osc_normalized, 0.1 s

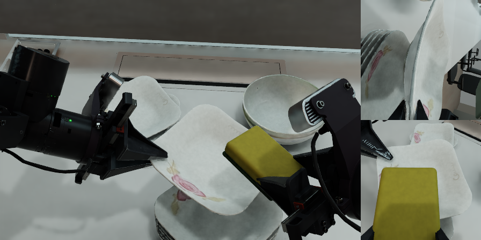R 247 -120 233, 52 64 -57, 71 -70 -13, 47. L 305 32 173, 19 -85 -49, 4 -49 87, 10. Camera -25 -28 609, 67 5 -74, 8 -100 0

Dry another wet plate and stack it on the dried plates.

[-0.005, -0.030, -0.009, -0.019, 0.044, 0.008, 0.95, -0.019, -0.004, -0.029, -0.004, 0.014, -0.020, 1.00]
